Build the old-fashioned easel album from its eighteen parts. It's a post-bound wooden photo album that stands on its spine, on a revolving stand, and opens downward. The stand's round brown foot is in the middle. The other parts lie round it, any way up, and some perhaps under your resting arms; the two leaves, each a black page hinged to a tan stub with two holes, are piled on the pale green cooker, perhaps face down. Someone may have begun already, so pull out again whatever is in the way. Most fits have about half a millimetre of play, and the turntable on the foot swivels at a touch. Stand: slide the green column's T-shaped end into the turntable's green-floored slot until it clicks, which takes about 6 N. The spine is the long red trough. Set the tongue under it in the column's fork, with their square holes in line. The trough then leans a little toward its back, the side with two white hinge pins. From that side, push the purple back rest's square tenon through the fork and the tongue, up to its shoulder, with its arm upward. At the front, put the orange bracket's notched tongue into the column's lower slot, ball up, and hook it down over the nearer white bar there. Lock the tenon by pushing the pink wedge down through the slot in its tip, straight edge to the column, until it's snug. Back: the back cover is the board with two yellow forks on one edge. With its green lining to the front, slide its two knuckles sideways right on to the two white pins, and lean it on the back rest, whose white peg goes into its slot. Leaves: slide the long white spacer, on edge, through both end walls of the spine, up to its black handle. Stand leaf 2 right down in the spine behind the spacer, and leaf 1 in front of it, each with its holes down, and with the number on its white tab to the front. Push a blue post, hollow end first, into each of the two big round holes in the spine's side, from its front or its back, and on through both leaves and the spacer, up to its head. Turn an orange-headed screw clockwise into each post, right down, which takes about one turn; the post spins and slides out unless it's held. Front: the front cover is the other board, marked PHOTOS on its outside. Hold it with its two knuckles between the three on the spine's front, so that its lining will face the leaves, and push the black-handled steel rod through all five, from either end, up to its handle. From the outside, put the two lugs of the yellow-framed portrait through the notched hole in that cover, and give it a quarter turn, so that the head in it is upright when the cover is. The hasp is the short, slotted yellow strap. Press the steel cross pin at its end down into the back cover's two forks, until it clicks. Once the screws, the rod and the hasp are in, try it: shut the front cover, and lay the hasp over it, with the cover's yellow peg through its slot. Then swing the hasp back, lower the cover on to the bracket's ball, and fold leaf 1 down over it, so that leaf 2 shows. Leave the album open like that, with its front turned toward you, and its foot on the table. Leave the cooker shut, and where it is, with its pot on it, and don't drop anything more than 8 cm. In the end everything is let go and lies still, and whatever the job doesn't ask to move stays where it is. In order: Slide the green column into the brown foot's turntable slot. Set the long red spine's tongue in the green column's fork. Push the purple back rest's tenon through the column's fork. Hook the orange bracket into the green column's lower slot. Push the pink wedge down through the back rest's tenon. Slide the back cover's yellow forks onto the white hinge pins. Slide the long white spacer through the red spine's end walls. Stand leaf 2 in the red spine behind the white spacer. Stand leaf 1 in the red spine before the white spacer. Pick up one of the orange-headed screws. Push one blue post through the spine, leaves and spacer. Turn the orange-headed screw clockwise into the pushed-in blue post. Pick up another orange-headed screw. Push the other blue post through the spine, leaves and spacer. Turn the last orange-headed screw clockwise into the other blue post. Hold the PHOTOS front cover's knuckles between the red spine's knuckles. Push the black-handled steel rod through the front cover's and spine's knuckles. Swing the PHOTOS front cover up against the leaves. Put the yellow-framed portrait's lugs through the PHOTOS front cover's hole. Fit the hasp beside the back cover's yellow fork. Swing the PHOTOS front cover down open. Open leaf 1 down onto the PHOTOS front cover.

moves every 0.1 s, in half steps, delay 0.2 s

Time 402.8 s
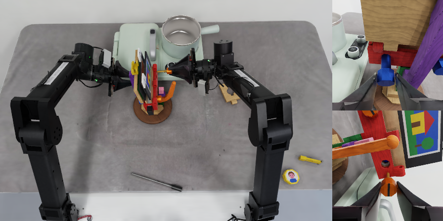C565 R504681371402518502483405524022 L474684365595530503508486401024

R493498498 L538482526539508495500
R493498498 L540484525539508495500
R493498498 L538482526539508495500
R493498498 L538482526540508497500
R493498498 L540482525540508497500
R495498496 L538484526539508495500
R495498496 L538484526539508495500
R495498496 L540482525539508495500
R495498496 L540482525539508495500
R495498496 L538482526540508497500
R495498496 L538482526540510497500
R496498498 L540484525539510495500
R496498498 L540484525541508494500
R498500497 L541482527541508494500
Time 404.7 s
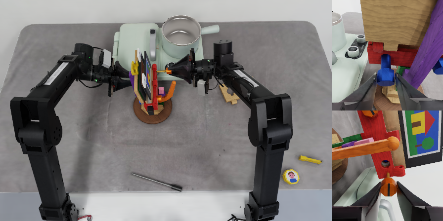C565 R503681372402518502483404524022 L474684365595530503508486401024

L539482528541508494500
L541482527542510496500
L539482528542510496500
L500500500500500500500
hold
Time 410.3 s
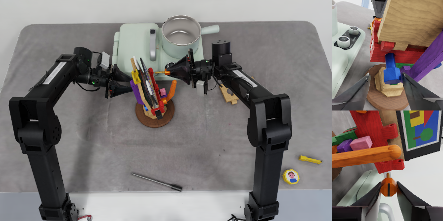C565 R502681370402518500483405524022 L472685361595531499509470405044

R502500503 L501498512509500498500
R502500503 L500498510509500498500
R502500503 L500498510510500500500
L500498510510500500500
L500498510510500500500
L500498510509500498500
L500498510509500498500
L500498507507500500500
L500498507
L500498507
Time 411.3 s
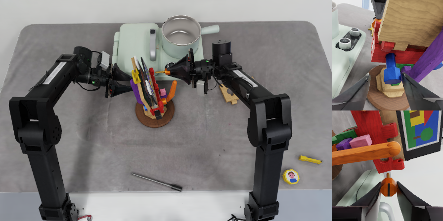C565 R502681371402518501482405524022 L472685361595530499508471405044

L500498507
L500498507
L500498507
L501498504
hold
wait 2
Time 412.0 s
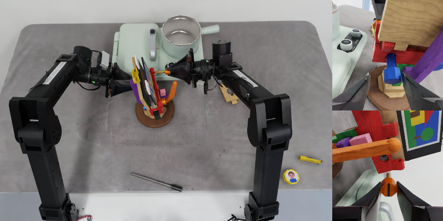C565 R502681371402518501482404524022 L472685362595530500508473404044

hold
R501500494500500500490 L502498493490498497500
R503500490 L504498489482494496500
R501502492 L504496489484496495500
R503502490 L505494491484496495500
R503504488 L506494485478496494500
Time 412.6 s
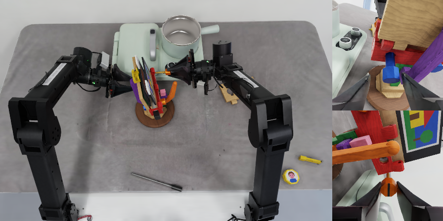C565 R502681370402518501482404523022 L472685361596529500510467406044

R500502487 L504496489484496495500
R496502488 L504496495492498496500
R497502492 L503496498
R498502497 L503496498
R498504497 L503498498
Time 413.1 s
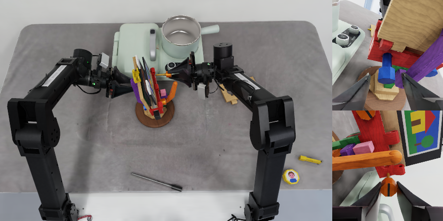C565 R503681368402518501483404523022 L473684360596527500512459410044

R498504497 L503498498
R498502497 L502498496
R496502498 L502498496
R498502497 L502498496
R498502497 L502498496
R498502497 L503498498
R498502497
R498502497
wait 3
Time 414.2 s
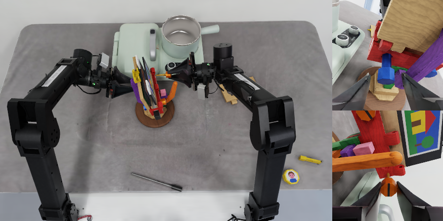C565 R503681367402518501483404523022 L473684360596527500512459410044

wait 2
L499500498500500500495
L499500498500500500495
L500500500500500500492
L500500500500500500492
L500500500500500500492
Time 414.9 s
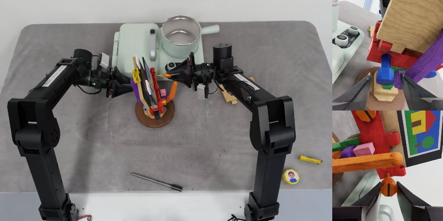C565 R503681367402518501483404524022 L473684360596526500511458410037

L500500500500500500492
L500500500500500500492
L500500500500500500492
L500500500500500500492
L500500500500500500492
